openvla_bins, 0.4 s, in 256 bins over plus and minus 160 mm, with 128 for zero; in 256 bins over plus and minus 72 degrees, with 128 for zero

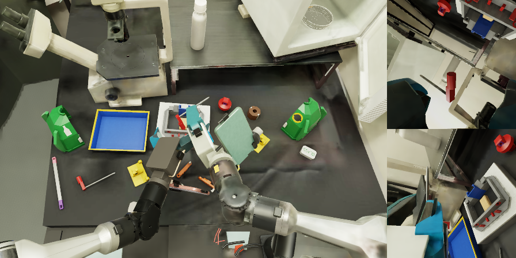R 3 -40 705, -21 -61 76, 40 66 64, 16. L -32 -8 747, 30 -74 59, -87 3 49, 11. Camera 846, 5 -45 -89

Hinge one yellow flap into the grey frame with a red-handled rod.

150 125 128 119 122 146 34 128 128 128 128 128 128 0
